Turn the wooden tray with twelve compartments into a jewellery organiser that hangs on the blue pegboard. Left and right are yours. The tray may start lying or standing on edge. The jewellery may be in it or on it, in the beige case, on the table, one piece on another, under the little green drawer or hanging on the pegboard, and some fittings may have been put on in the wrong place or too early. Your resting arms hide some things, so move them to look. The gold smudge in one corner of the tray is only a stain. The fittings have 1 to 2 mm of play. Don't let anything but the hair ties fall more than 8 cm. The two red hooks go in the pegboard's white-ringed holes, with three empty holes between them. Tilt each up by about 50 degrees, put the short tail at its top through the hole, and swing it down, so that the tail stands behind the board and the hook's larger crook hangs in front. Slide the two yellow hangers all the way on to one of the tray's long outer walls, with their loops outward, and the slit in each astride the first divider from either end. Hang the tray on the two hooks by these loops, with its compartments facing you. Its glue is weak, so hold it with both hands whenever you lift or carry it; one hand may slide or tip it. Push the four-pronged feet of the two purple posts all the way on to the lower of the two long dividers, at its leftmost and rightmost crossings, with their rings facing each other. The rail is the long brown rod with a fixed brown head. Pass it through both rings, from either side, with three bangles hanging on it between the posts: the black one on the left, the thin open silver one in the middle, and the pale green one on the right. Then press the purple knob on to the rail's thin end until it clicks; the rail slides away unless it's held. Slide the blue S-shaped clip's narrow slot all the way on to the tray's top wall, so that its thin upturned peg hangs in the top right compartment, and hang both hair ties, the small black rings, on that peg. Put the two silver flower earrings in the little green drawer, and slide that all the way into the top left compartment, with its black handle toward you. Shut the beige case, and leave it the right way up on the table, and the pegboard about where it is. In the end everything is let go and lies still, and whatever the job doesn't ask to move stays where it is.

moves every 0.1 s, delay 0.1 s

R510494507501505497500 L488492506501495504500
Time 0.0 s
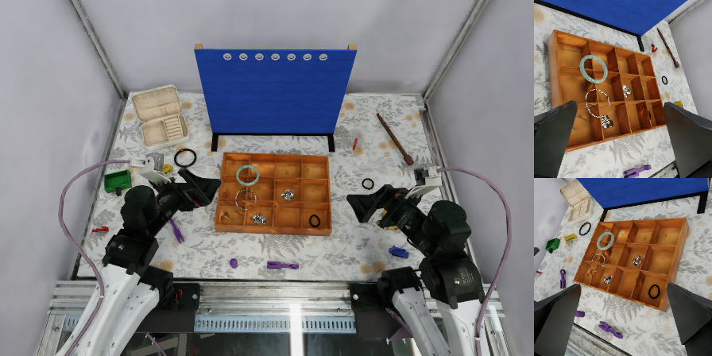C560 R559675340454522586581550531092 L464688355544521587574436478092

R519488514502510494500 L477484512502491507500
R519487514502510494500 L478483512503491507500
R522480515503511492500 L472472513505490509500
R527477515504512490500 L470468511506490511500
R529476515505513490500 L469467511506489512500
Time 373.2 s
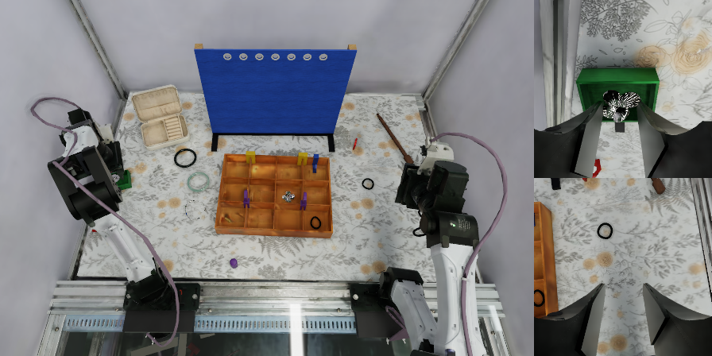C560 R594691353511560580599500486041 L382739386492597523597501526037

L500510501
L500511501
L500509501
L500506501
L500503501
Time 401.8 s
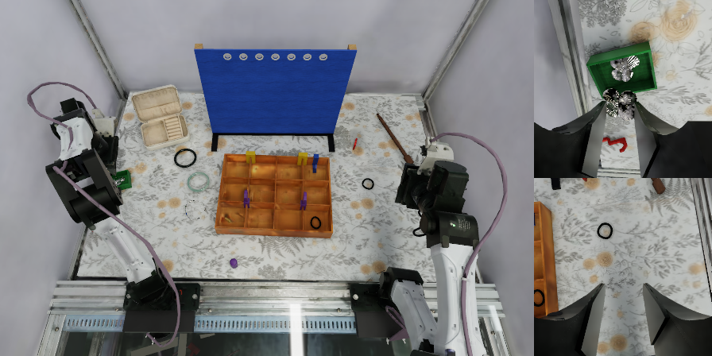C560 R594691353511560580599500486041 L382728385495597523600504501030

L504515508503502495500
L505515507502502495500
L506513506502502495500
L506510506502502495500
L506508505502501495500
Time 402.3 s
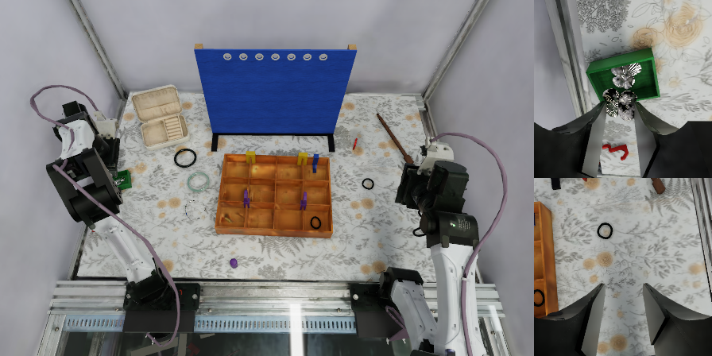C560 R594691353511560580599500486041 L381731386495597523600505501030

L506506506502501495500
L506506505502501495500
L507506505502501494500
L507506505502501494500
L507506505502502494500
L507506505502501494500
L507506505502501494500
L507506504501501495500
L507506505502501495500
L506506505502501495500
L506506504502501495500
L507506504501501494500
L507506504501501494500
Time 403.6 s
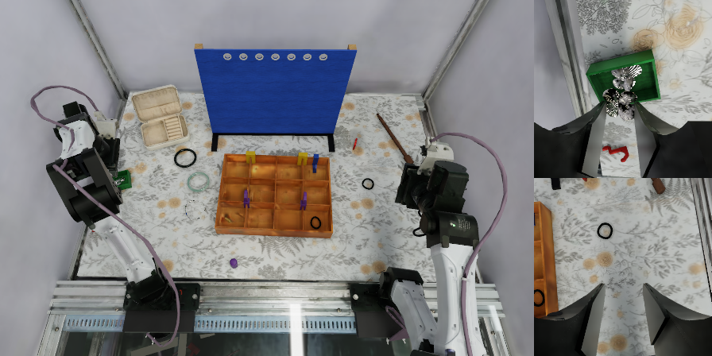C560 R594691353511560580599500486041 L381731386495597524600505501030

L507505504501501494500
L507505504501501494500
L507505504502501495500
L507505504502501494500
L507505504502501495500
L507504505502501495500
L507504504502501495500
L507504505502501495500
L507504505502501495500
L507508505502501495500
L507511505502501495500
L507514505501501495500
L507514505501501495500
L506515506502501495500
L507516505502501495500
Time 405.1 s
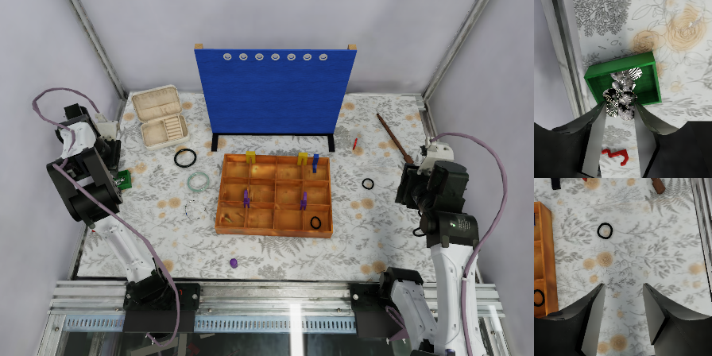C560 R594691353511560580599500486041 L381733386495597524600505501030

L507515505502501495500
L506512506502501495500
L506509506502501495500
L507508506502501495500
L507507505501501495500
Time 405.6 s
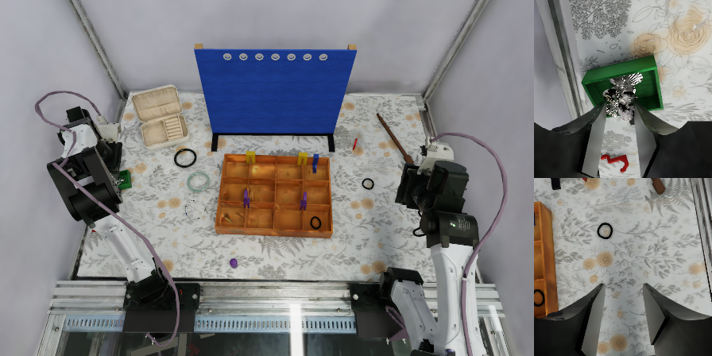C560 R594691353511560580599500486041 L381735386495597524600505501030

L507507504501501494500
L507507504501501494500
L507507504501501494500
L507506505501501495500
L507505505502501495500
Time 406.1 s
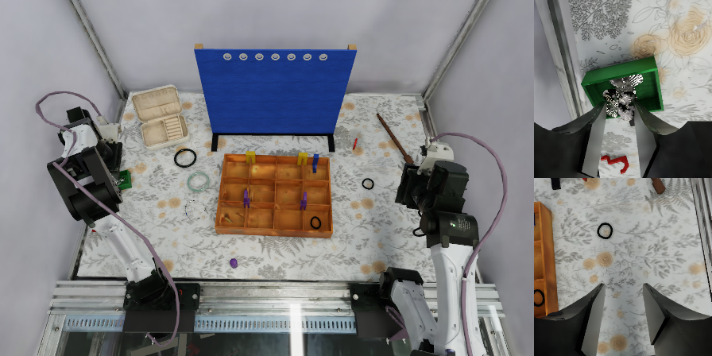C560 R594691353511560580599500486041 L381736386495597524600505501030

L507505505502501495500
L507505505502501495500
L507505504502501495500
L507505504501501495500
L507505504501501495500
L506505503501501495500
L506504503501500495500
L506504503501500496500
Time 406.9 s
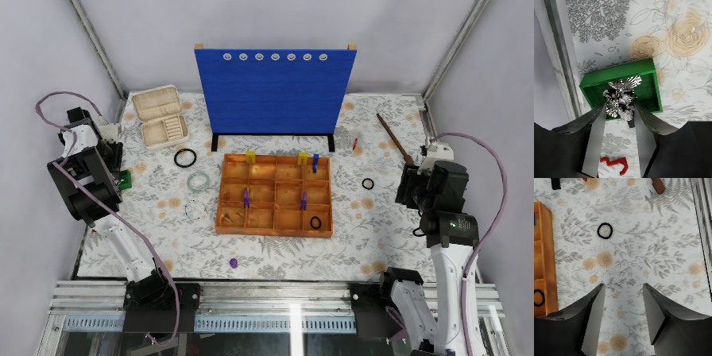C560 R594691353511560580599500486041 L381736386496597524600504500030

L505503503501500496500
L505504503501501496500
L505504503501501496500
L505504503501501496500
L505504503501500496500
L505503503501500496500
L504503503501500497500
L504502503501500497500
L503502503
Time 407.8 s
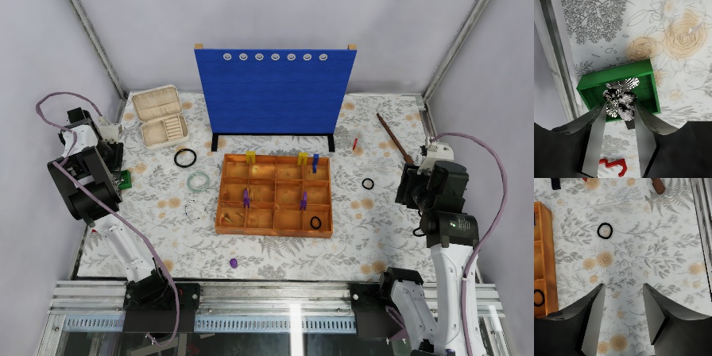C560 R594691353511560580599500486041 L382737386498597524600502500030

L503505503
L503508502
L503507503
L503509502
L503509502
L503508502501500497514
L503507502501500497508
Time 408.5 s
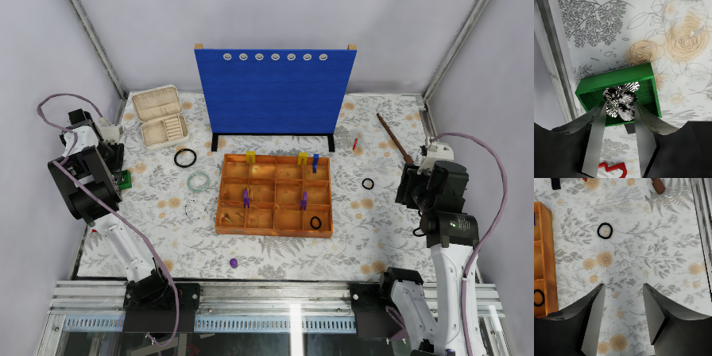C560 R594691353511560580599500486041 L382739387498597524600502500033

L503505502501500498505
L503504501
L503504501
L503502501
L503502502
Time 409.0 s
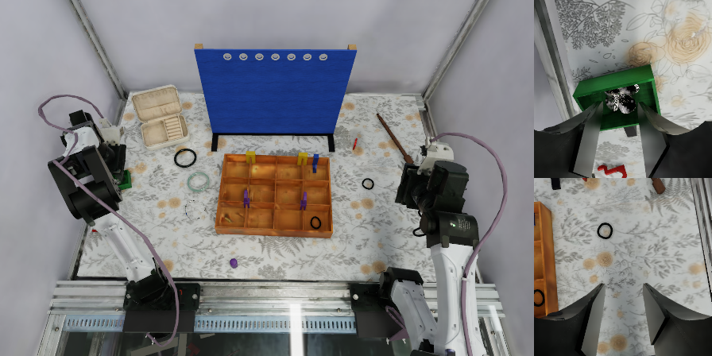C560 R594691353511560580599500486041 L382740387498597525600502500039

L503502501
L503502501
L503502501
L503502501
L503502501
L503502501
L503501501
L502501501
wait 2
L501492501
L501482501
L501463500
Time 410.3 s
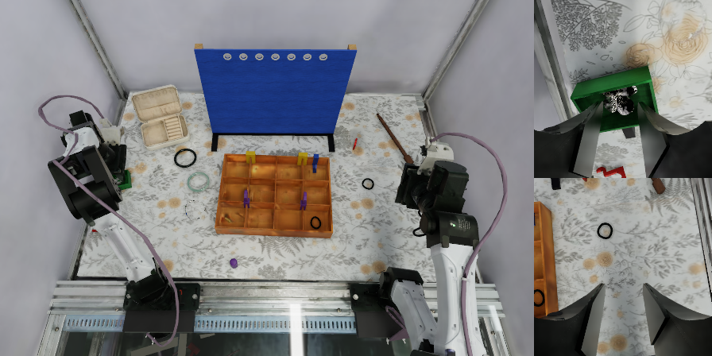C560 R594691353511560580599500486041 L383740387499597525600501500039

L501444501
L505438495499493501500
L511440485497486503500
L517453474494479504500
L516461469493475507500
